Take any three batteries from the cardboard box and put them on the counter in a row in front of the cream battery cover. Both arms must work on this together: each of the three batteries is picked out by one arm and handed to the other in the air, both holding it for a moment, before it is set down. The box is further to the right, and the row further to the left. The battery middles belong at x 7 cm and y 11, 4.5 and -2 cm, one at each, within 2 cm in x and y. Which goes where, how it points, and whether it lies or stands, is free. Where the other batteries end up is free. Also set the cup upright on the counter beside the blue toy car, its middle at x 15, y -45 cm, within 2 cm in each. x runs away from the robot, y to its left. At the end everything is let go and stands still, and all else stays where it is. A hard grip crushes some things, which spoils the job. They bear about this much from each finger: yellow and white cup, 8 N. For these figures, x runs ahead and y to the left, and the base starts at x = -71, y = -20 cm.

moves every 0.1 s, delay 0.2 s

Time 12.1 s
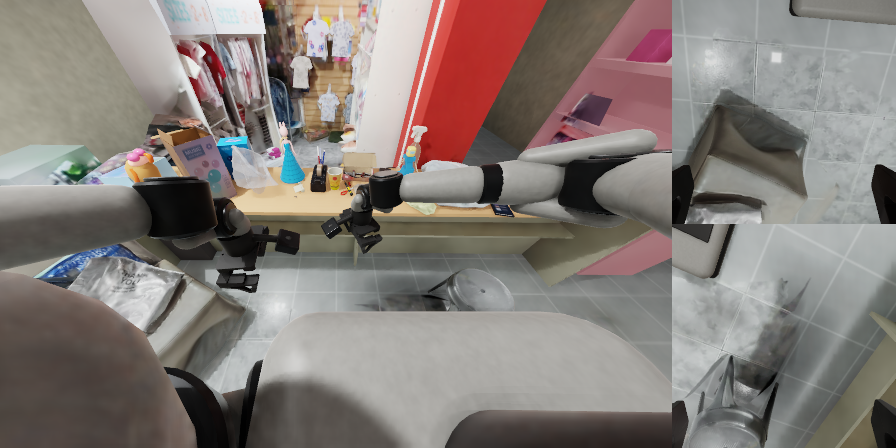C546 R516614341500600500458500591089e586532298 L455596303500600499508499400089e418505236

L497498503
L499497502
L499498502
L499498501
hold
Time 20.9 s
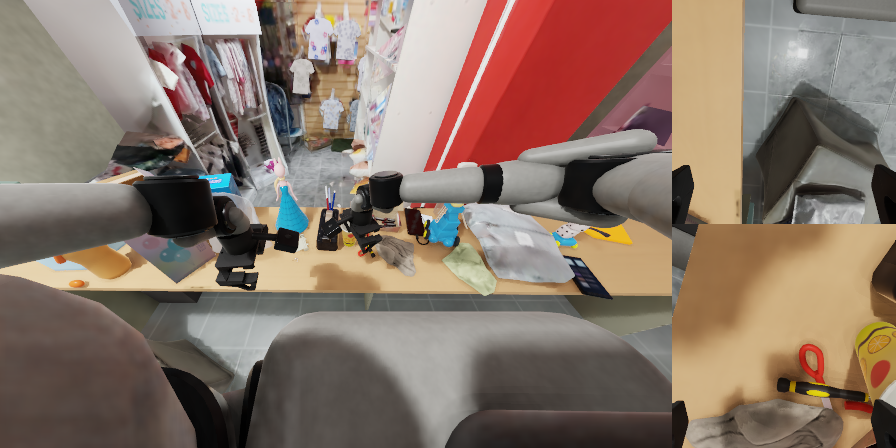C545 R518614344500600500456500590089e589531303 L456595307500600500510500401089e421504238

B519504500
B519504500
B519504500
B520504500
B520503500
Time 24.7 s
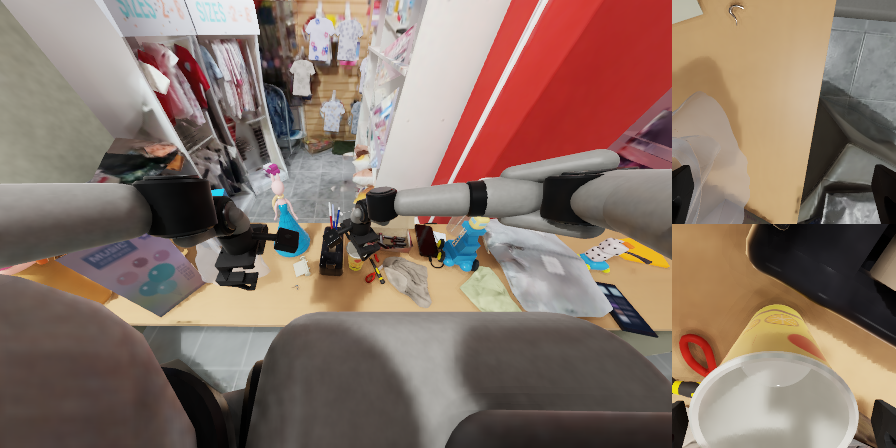C546 R516627343500600500458500591089e584540302 L453597306500600500509500400089e417506238

R500505498500500500493
R501502500
R501500500500500500494
R501500500500500500494
hold
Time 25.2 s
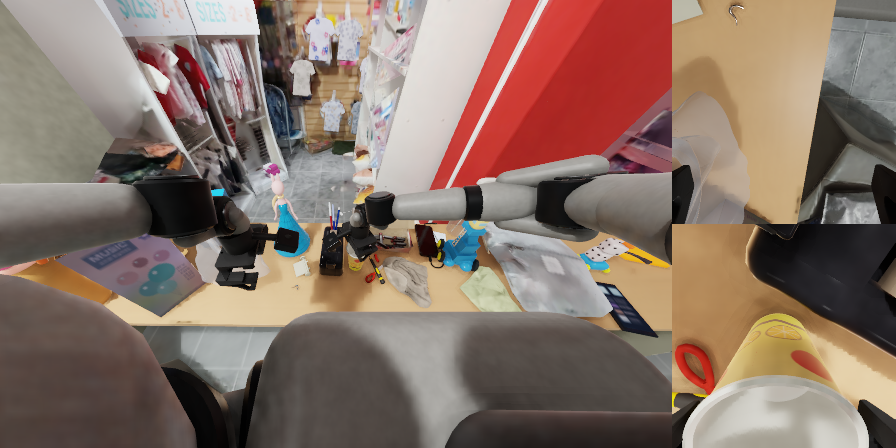C546 R516629342500600500458500591073e584541302 L453597306500600500509500400089e417506238

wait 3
R500494500
R500488500
R500476500
R500465500
R499467502
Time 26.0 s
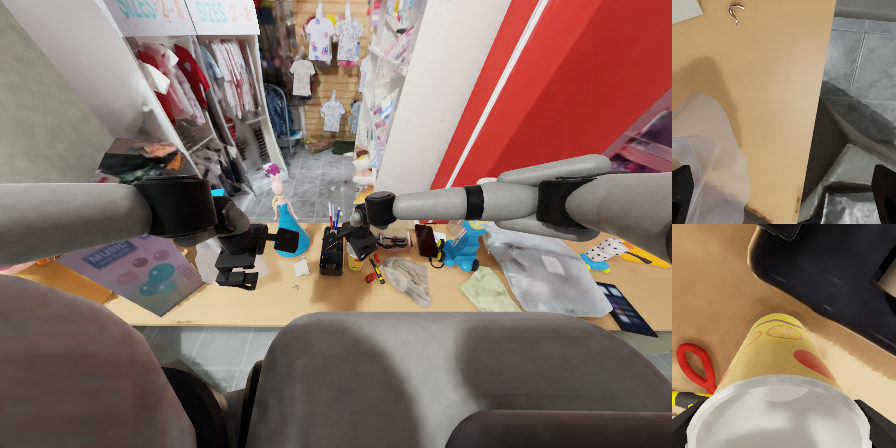C546 R516627342500600500457500590069e584540302 L453597306500600500509500400089e417506238

R500475502
R501488498
R500494498
R500495499
R500495499
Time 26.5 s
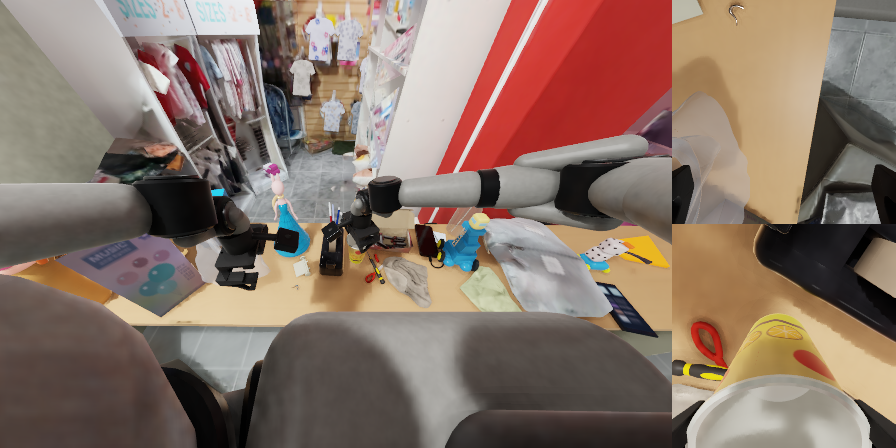C546 R516618342500600501457499590069e586535301 L453597306500600500509500400089e417506238

R500495499
R500495499
R499496500
R499497500
R500498499
R500498499
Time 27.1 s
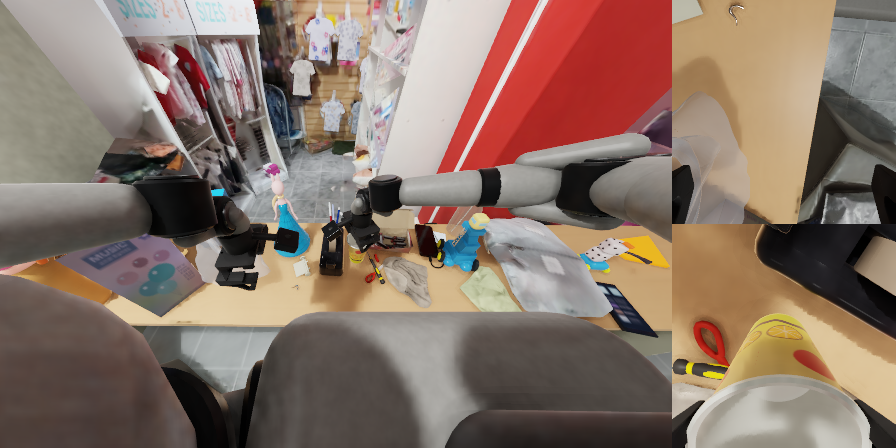C546 R516617342500600501458499591069e586534301 L453597306500600500509500400089e417506238

hold
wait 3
R506497499
R513495498500501500500
R525494497501503500500
R532495496501503500500
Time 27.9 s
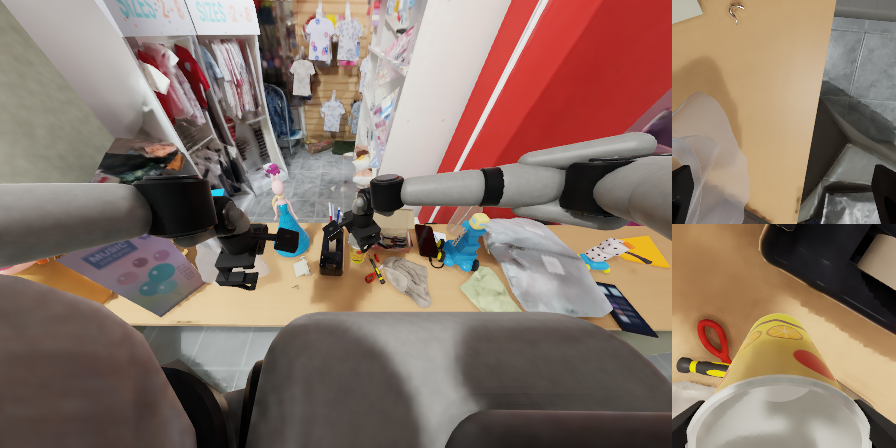C546 R518616342500600500459500591069e588533299 L453597306500600500509500400089e417506238

R536498495500503500500
R537500495500503500500
R537502493500503500500
R537503492500503500500
R536503492499503500500
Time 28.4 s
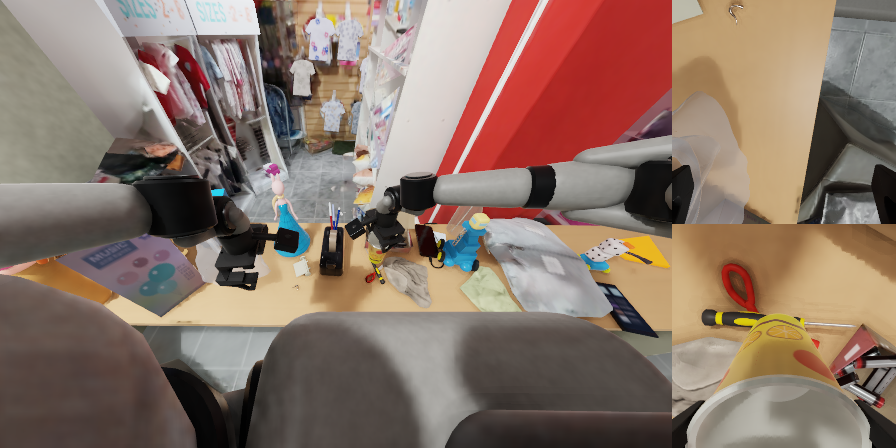C546 R535615340500600501465499594069e598528290 L453597306500600500509500400089e417506238

R536503492499503500500
R536502492500503500500
R536503491500503500500
R536503492499503500500
R536503492499503501500
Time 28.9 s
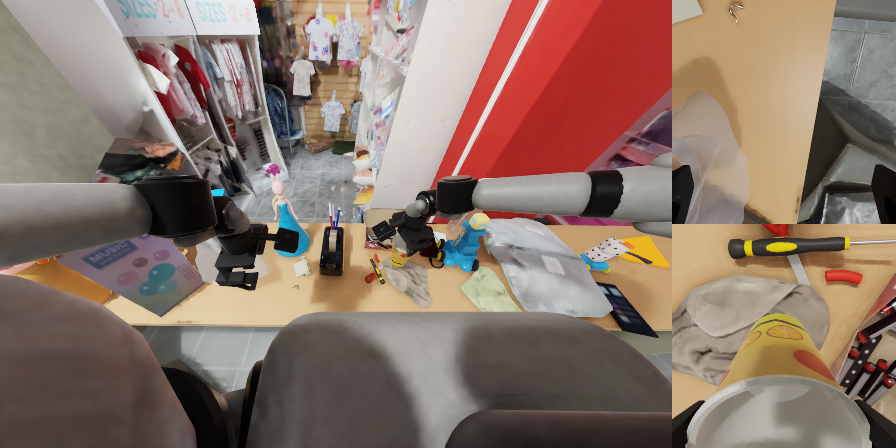C546 R551615338500600501470499595069e606524280 L453597306500600500509500400089e417506238

R536503492500503501500
R538503492500504500500
R538504492499504500500
R538505492499504500500
R535504492499504500500
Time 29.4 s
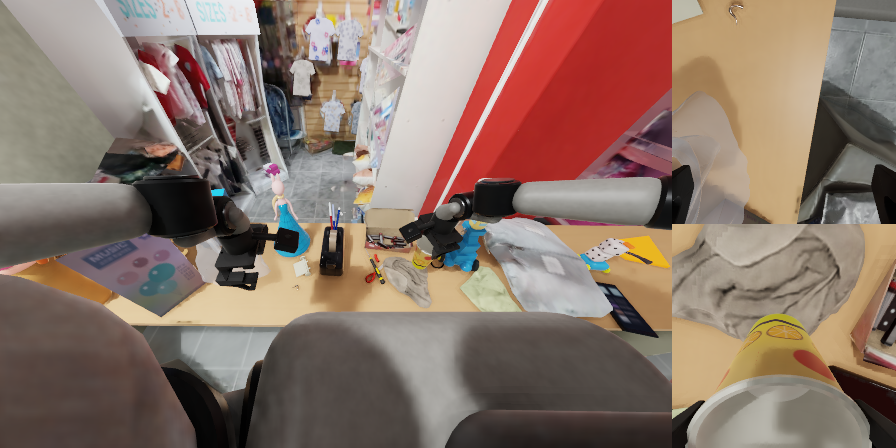C546 R571615335500600502476498597069e611519268 L453597306500600500509500400089e417506238

R533503492500504500500
R529504493500503500500
R526506494499503500500
R520509495
R516510497
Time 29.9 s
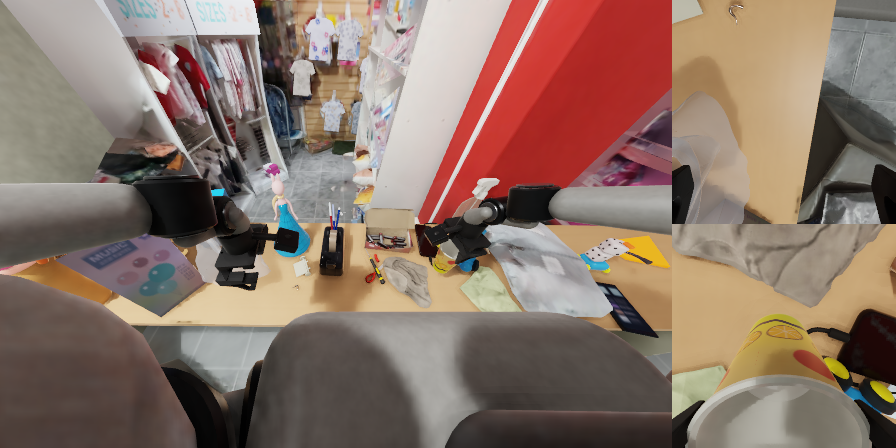C546 R585616332501600501481499598069e613517262 L453597306500600500509500400089e417506238

R513510498
R513510498
R511509498
R511508499
R508508500
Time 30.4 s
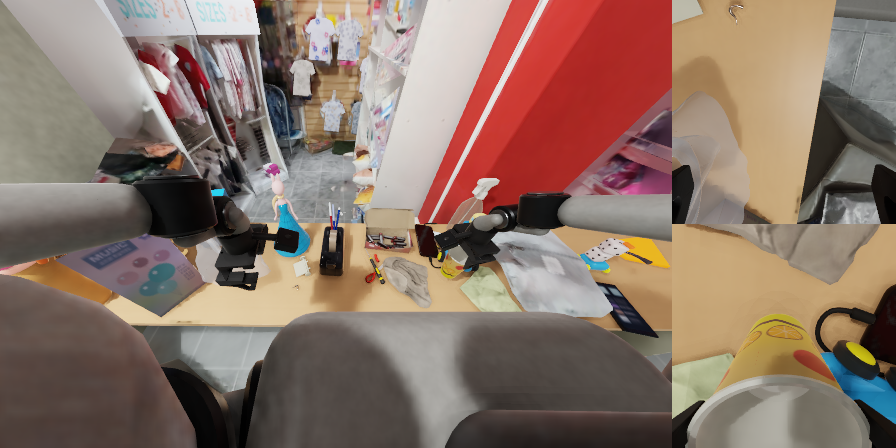C546 R592621331499600500483500599069e614518261 L453597306500600500509500400089e417506238

R505508500
R502510500
R501510500
R500508500
R499507501
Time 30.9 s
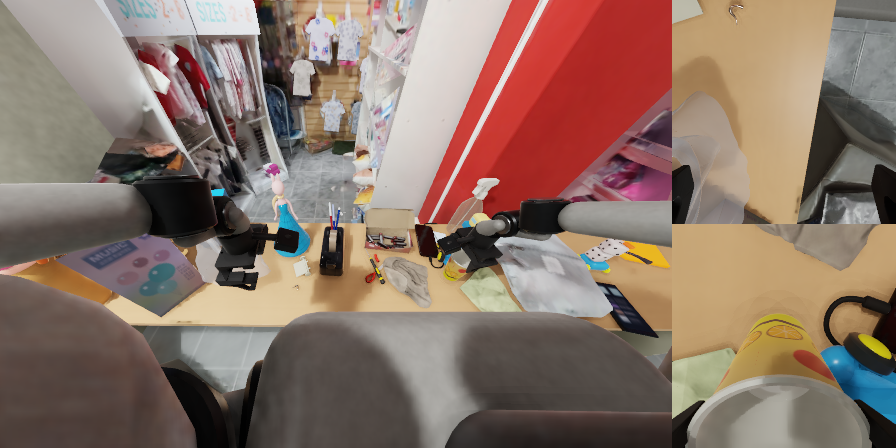C546 R595625330500600500484500599069e614520261 L453597306500600500509500400089e417506238

R499508501
R499507501
R499506501
R501506501
R501504501
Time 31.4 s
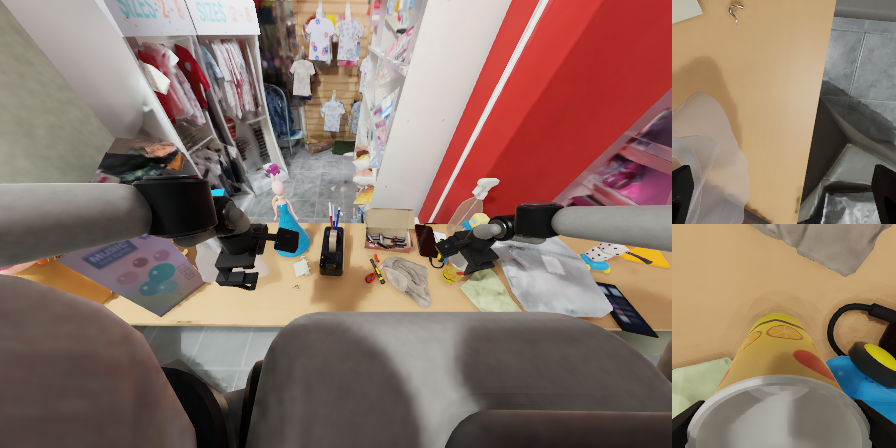C546 R594628330500600500484500599069e614521263 L453597306500600500509500400089e417506238

R501502501
hold
R500501502
hold
hold
hold
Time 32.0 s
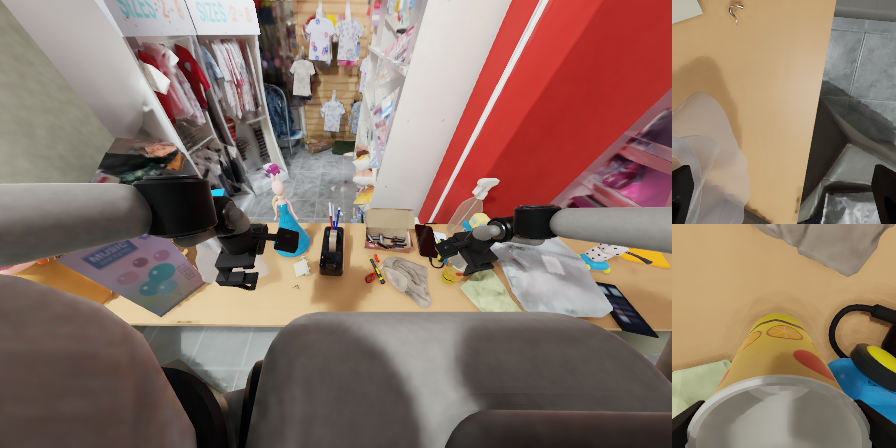C546 R594629330500600500484500599069e614522263 L453597306500600500509500400089e417506238

hold
hold
R500499500500500500519 L507499502501500496487
R499499500500500500519 L514499503503500493487
R499498499500500500511 L522499505506500489494
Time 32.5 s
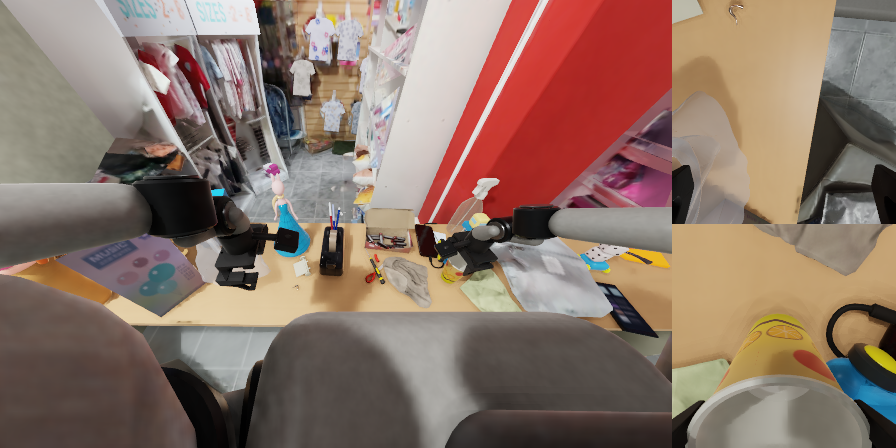C546 R594629331500600501483499599076e614522263 L454597307501600501509501400083e417506238

R500497499 L528501504506500485500
R500486499 L529500503507501484500
R501475499 L526500503507501484500
R495468503 L522500501507500483500
R492468508500502501500 L520501500506500483500
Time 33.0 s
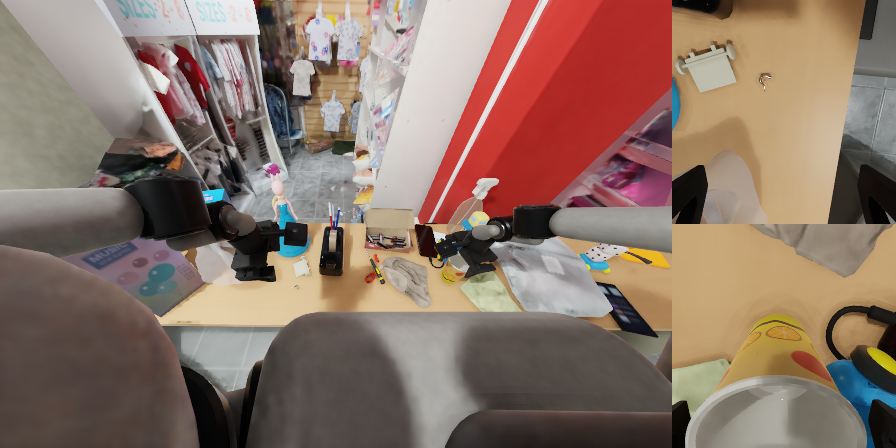C546 R594626331500600501482499598087e614521263 L466596311525596514509512401075e417506236

R481479515500503503500 L514502500506499484500
R476489520500505503500 L513502501507500484500
R469495521499504504500 L511502499506500483500
R469497521499504504500 L509502499506499483500
R472497521499504503500 L508502499506499484500
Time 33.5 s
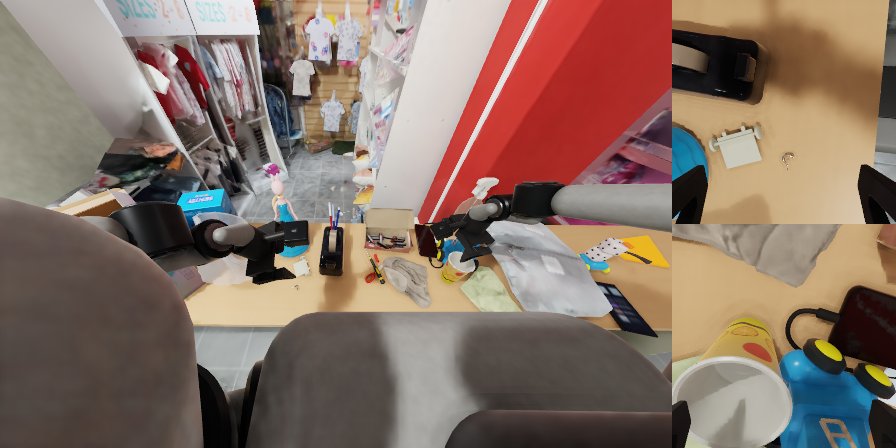C546 R585616339497600502486497599087e613520265 L476596312552581525511523403075e417507233

R471498520498504503500 L509502499506499484500
R470498521498504504500 L509502500506500484500
R471497521498504504500 L511502499506500483500
R473498518498504503500 L511502499506500483500
R474498517498504503500 L511503498505501484500
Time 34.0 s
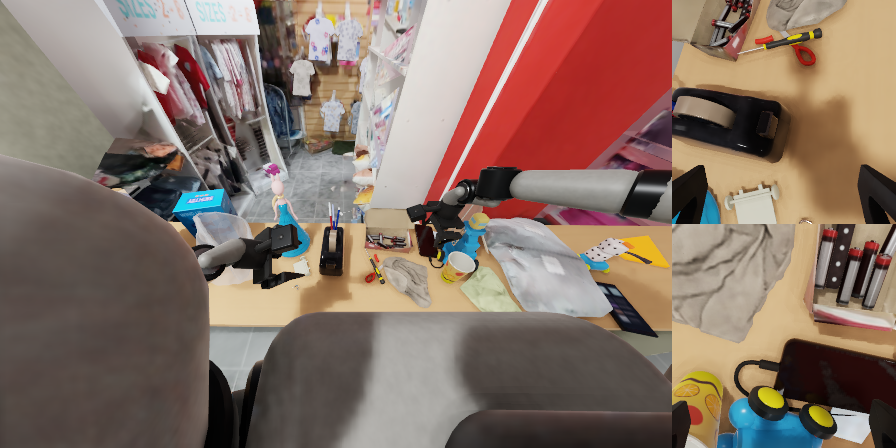C546 R573615350492600503491496600087e610525275 L479595314571561534518531407075e416509237

R476498514498504504500 L508503497503501489500
R479499512498505504500 L507503497502501493500e500504516
R483499510498505503500 L504501498501500496500e502500509
R484499509498504503500 L502497503
R485498507499504504500 L502492505
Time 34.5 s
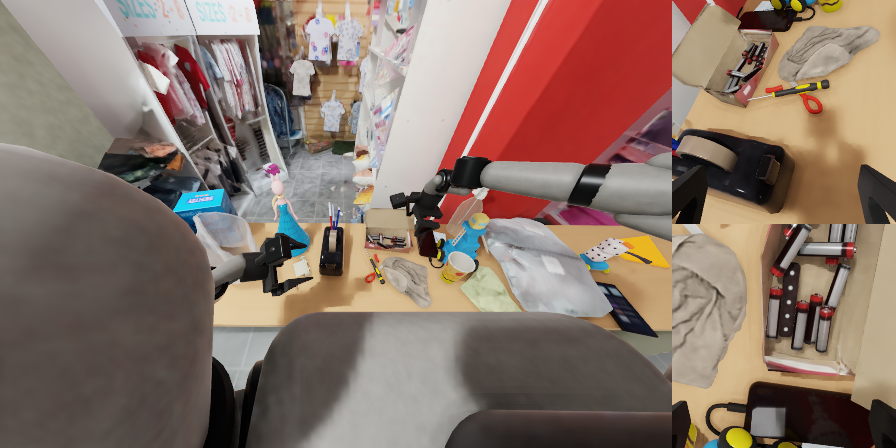C546 R561614360487599503498496600087e605530285 L483598312582544537524532408075e414513245

R488499506499504504500 L502496501
R491499505498504503500 L502497500
R491499505498505503500 L502497500
R491498504499505504500 L501497501
R491499503499504504500 L501498500
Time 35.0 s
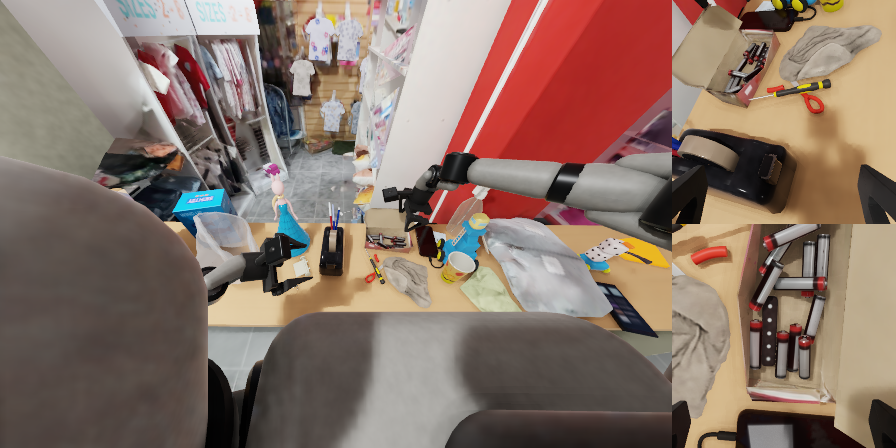C546 R555614365482598504504497600087e603533289 L483597313582543538524534409075e415513246

R493500503498504503500
R493499504498504503500 L501498500
R494498502499503502500
R495498501499503502500
R495499501499504503500
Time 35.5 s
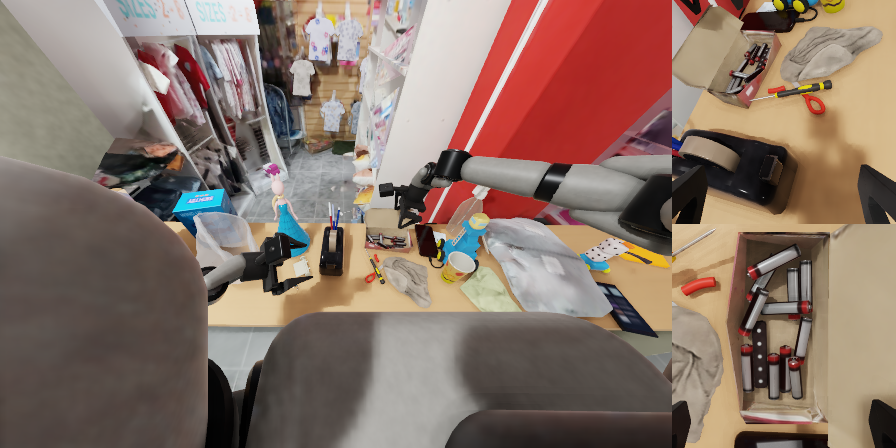C546 R552613367478597504509498600087e601535291 L483597313582543538524534409075e415513246

R495499502499503503500
R496499501498503502500
R496499500498503501500
R497498499
R499499498
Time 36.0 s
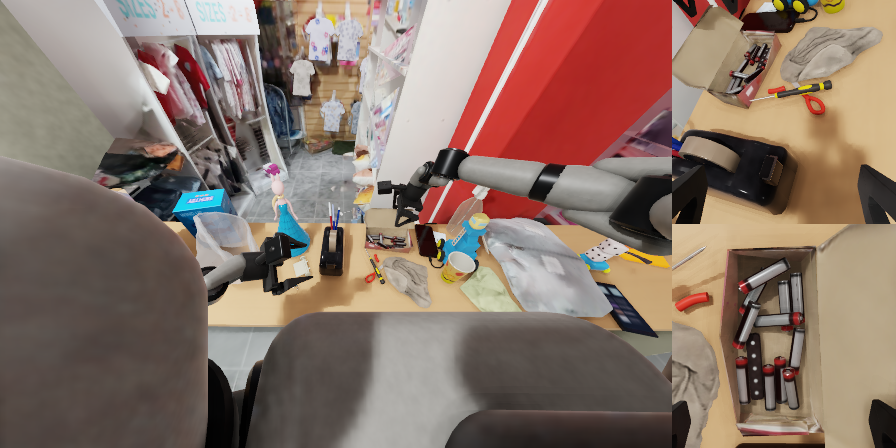C546 R550613369475597505513498599087e600537292 L483597313582543538524534409075e415513246

hold
R500499498
hold
hold
hold
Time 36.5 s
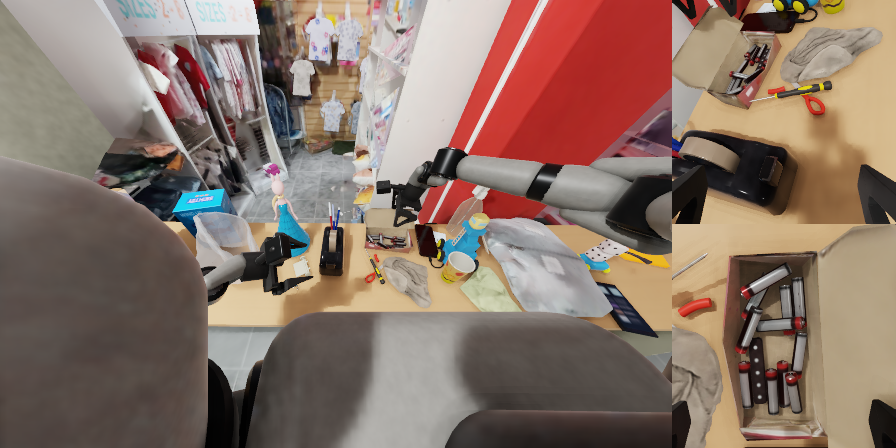C546 R549614369475597504514499599087e600537292 L483597313582543538524534409075e415513246

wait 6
R504502501500498499460
R507506502500497498460
R512512503499495496460
R513517502498493494473
R512519500497492493489
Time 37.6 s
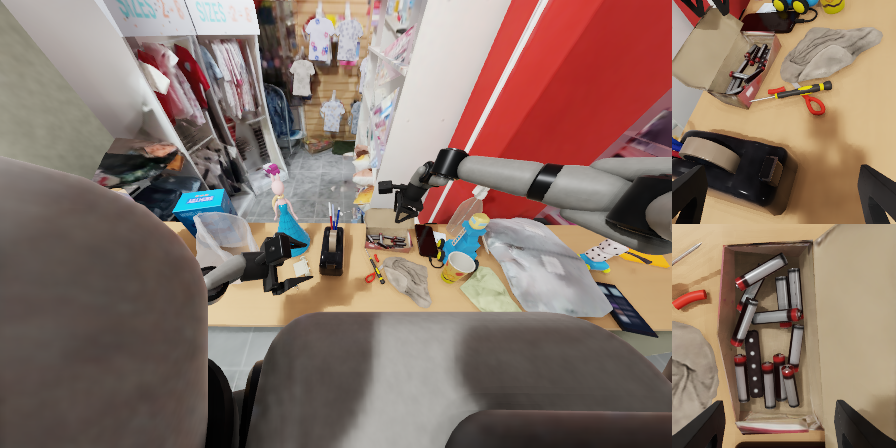C546 R552615370476597504513499599045e600537292 L483597313582543538524534409075e415513246

R510517500497492493500
R508513501498492493500
R507511501498492493500
R505510500498492494500
R505509501498492494500
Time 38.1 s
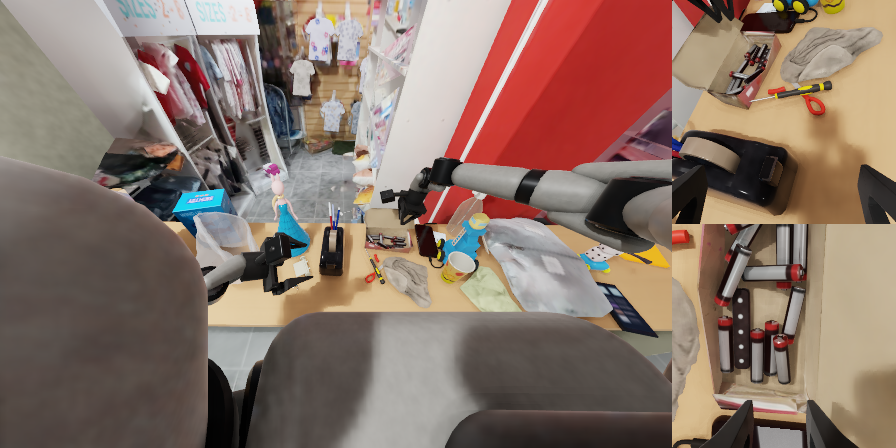C546 R559622371487599498503503600025e597539295 L483597313582543538524534409075e415513246

R502508500499494496500
R500508499500496497500
R498509499500497498500
R499510498
R498508498
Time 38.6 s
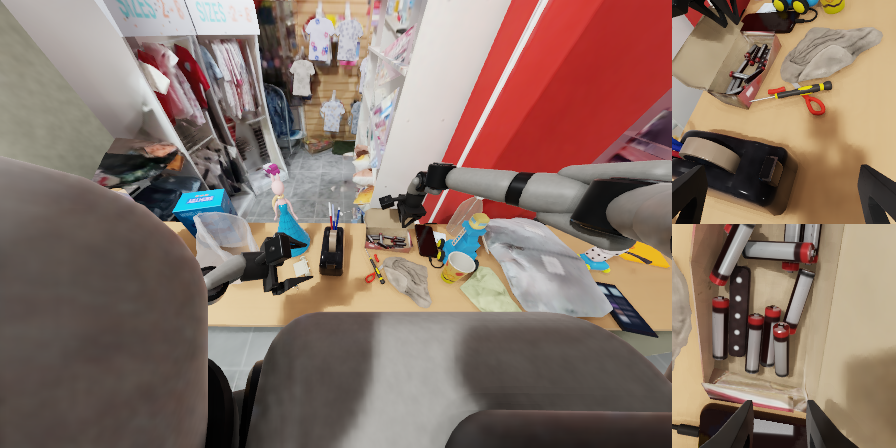C546 R561627371495600495496505600025e594541297 L483597313582543538524534409075e415513246

R499507499
R499508499
R498508499
R498507499
R498505500
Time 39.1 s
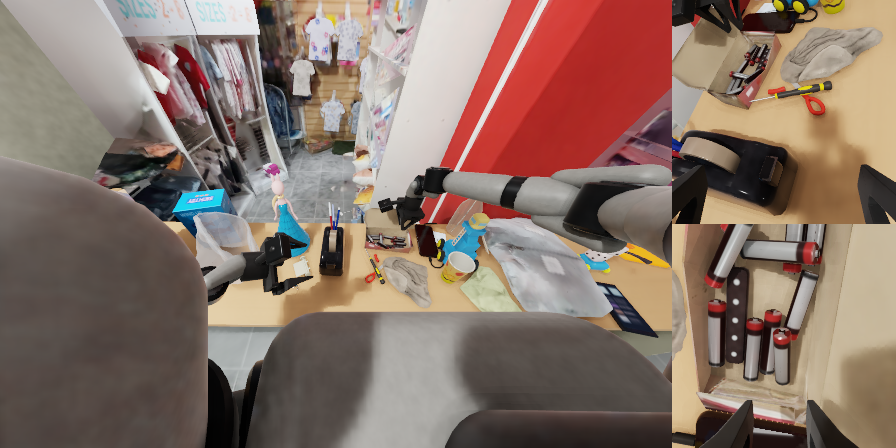C546 R561630371495600495496505600025e594542297 L483597313582543538524534409075e414513246

R499503500
R499502500
hold
hold
R499505499501499500500 L502500501
R499509498 L505501502
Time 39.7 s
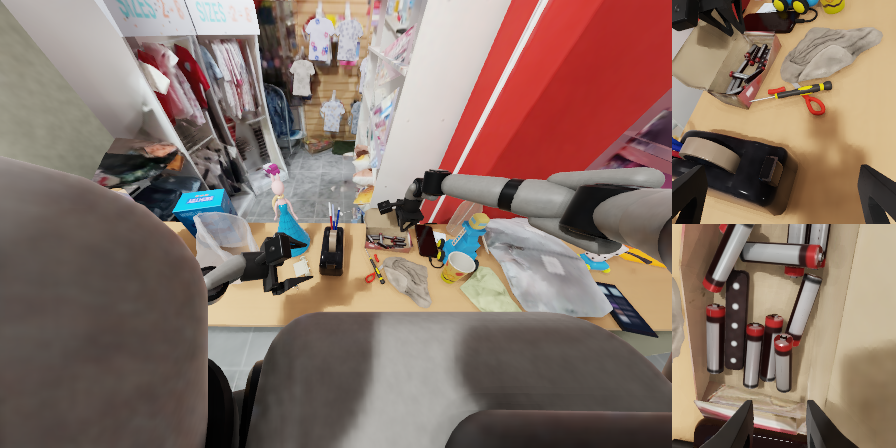C546 R560631371495600495496505600025e593544297 L483597313582543538524534409075e414514247

R499516497500500502500 L510503505501501501500
R499521498 L513504507
R498521498 L515504506
R497517499 L516506505500501500500
R496512501 L515506505
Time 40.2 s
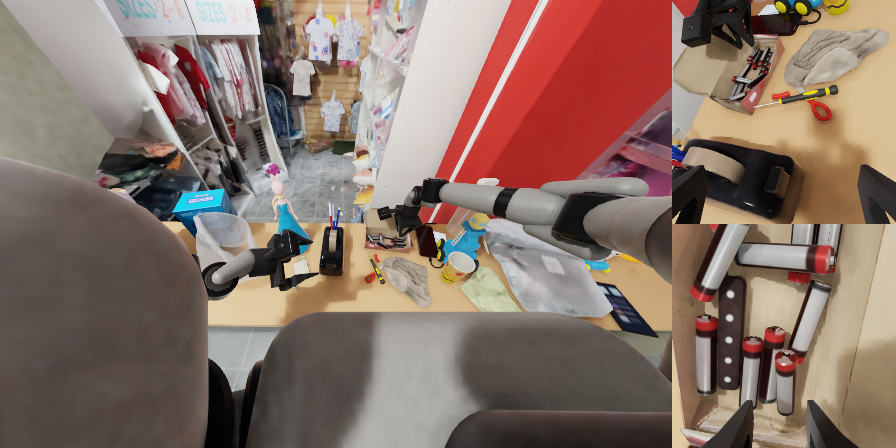C546 R561640369494600495496505600025e593547297 L488597316582543538523535409075e414515251

R498510502 L514506505500501501500
R498505502 L512506505
R498502502 L513504505501501500500
R498499504501500501474 L512504504501502500500
R499498504501500501474 L511506504
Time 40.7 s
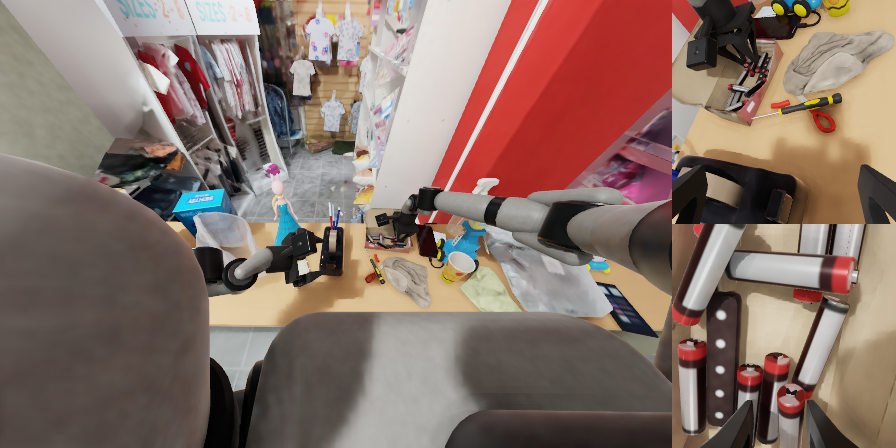C546 R560645369493600495496505600025e591551298 L495599319582543537521537410075e415518258

R500498502500500500488 L509506504
R499499501500500500489 L507506504500500502500
R498494502500499500489 L506506505
R498488502500499500489 L506504505501501501500
R496477502500500500490 L506504504
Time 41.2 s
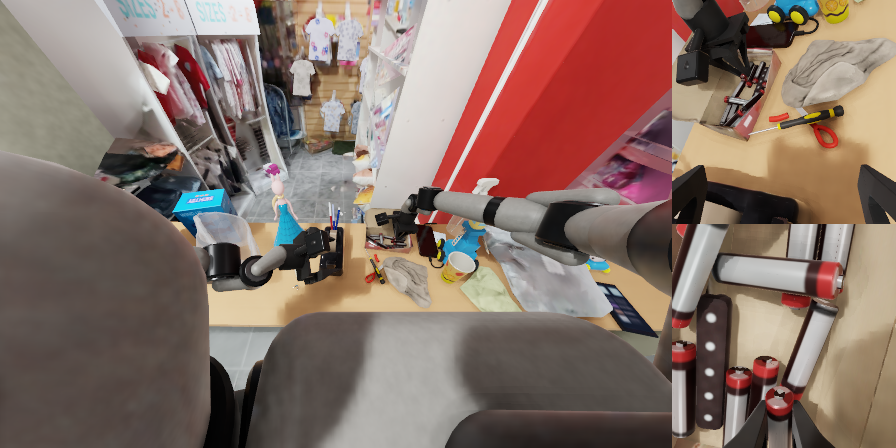C546 R560645370493600495496505600011e591550298 L501601321583543535519538409075e415521263

R493467502500501501490 L504506504
R493462497498504502490 L503506504500500502500
R492464489496507504490 L502506504
R492471487496507504490 L500505503
R488477483495508505490 L500505503501500501500
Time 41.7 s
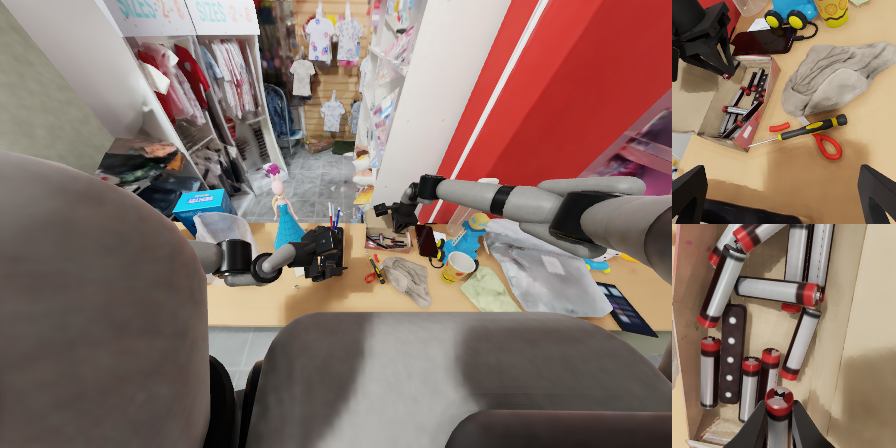C546 R556633370490599494499506600011e593546298 L505602322583543534517539409075e416523266

R483480477494510506490 L500505504
R486486483496507504490 L499505503
R486488484496508504490 L500505502e498506500
R482488479494511506490 L500505503500500502500e498506501
R485490484496507505490 L500504500
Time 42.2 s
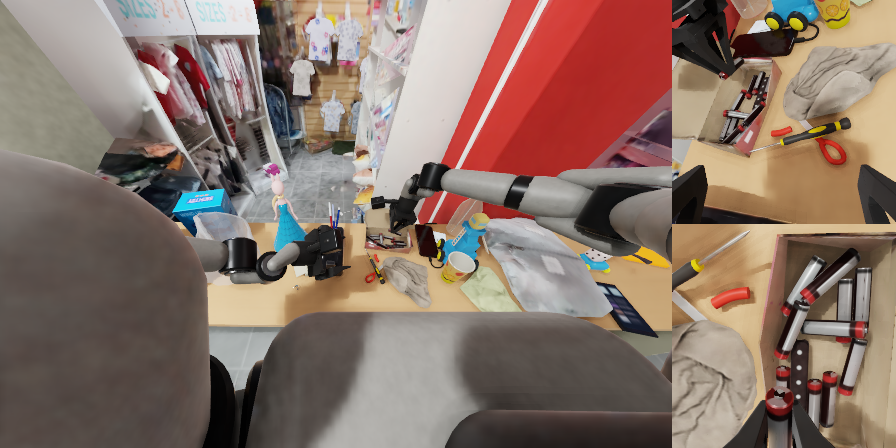C546 R548624361480597488511515598011e596542295 L506602324584543534516540410075e416524268

R486491484497507505490 L502504498
R483490477494511507490 L503503500500502501500
R478487474493512508490 L504503500
R480488477493512508490 L503504501501501501500
R483490479493512508490 L502505501
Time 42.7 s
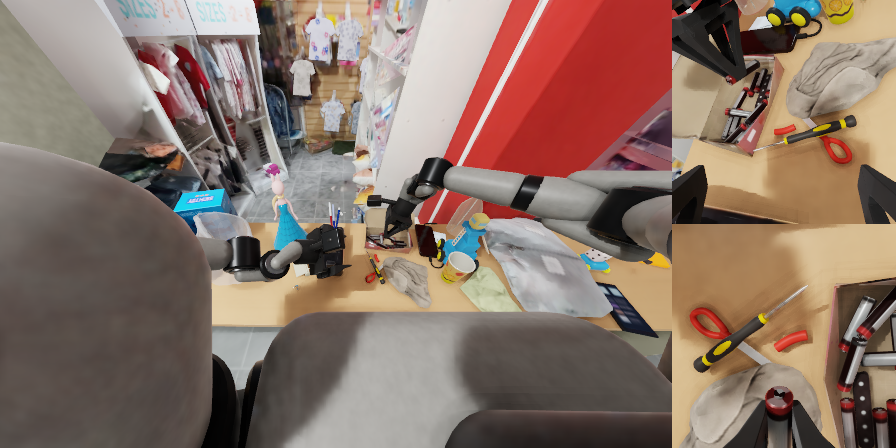C546 R538619350466593484526526593011e600543292 L508603325584543534515541410075e416526270

R486493480493512507490 L501505502501501502500
R488494482492512507490 L500504503
R489494484492511508490 L500505503
R491495486493511508490 L500505503500501502500
R492496487493512507490 L500505504
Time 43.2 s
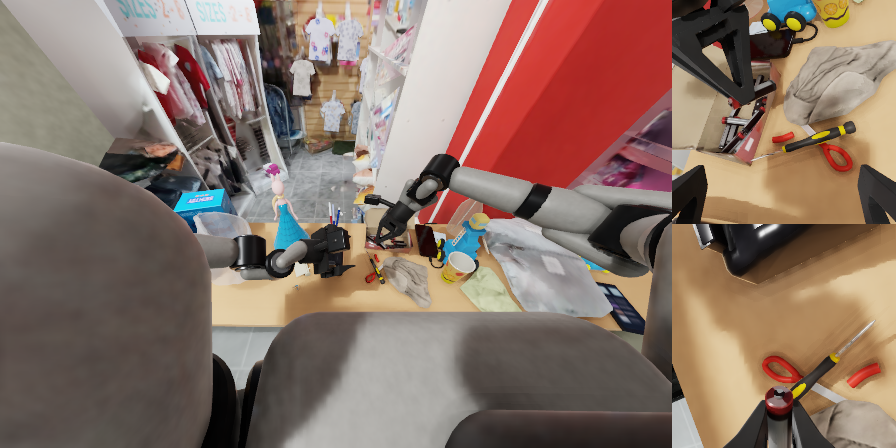C546 R530615343451585482539540583011e603548290 L510604325584544532513542410075e417527271

R493497487492512507490 L500505503501500502500
R493496488492511508490 L501505502
R494497489492511508490 L501505502500501501500
R495497490492511507490 L500505503e498507501
R495497490492511507490 L500505503501501501500e498506501
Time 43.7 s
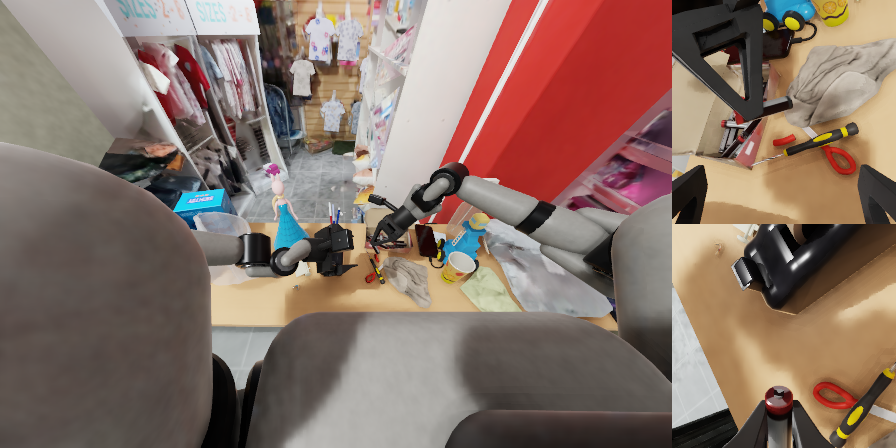C546 R525613338435574485549556567011e606557285 L512604326584545531511543410075e418528273

R494496491494510507490e508499490 L500506499
R496496495497507505490e506495493 L500505498
R498497494496507504490 L500505499
R495494495495508506490 L501505499500501502500
R496496494495507505490 L500505500
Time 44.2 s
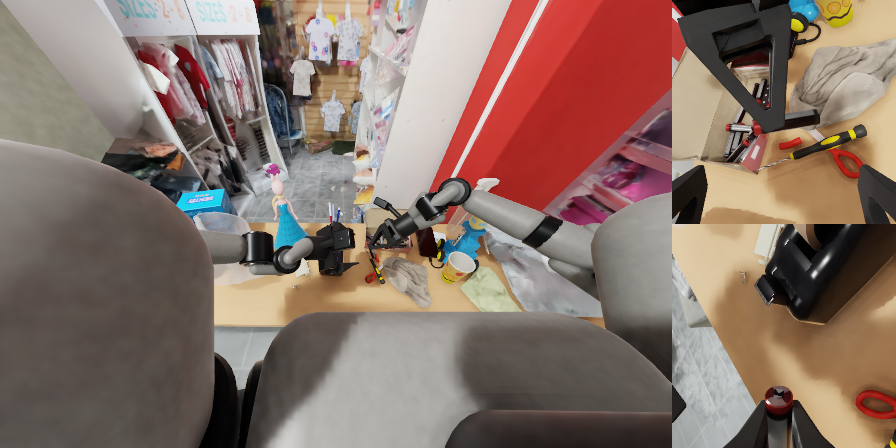C546 R523612335426567489552566553011e608560281 L513605328584544532510545411075e418530274

R497498495497505504490 L500504500
R496497495497504504490 L499503501
R498498495498503502490 L498503501
R499498496 L497503501
R499497497 L497503501
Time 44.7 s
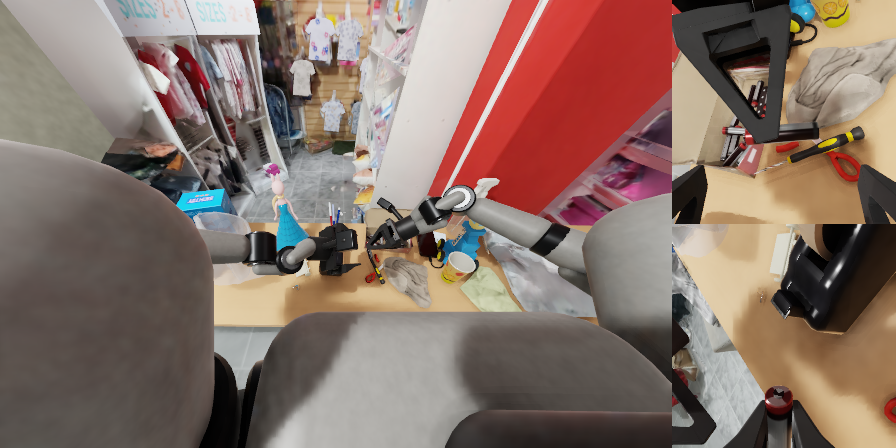C546 R522611334421561494553573544011e610560278 L514605328584545531509545411075e418531275

R498498498 L497503501
R499498498 L497503501
R499498498 L498502500
R499498498
R499498499
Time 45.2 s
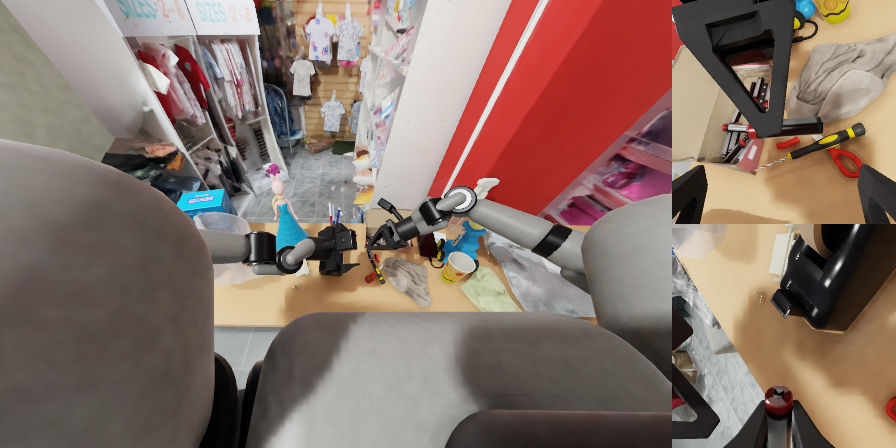C546 R522611333421561494553573543011e610560278 L514606328584545531509545411075e418531275

R499498499
hold
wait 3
R500499500500500500509 L503500501
L505501502500499500500
L509502503499498499500
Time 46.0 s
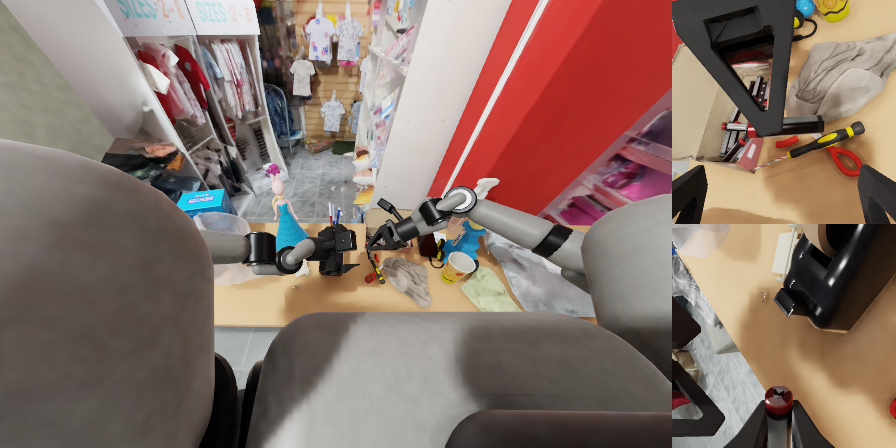C546 R522611333421560494552573543011e610560277 L514607328583546531508545411075e418532276

L512503504499497498500
L512503505499497498500
L511502504499497498500
L509501505499497498500
L509502504499497498500
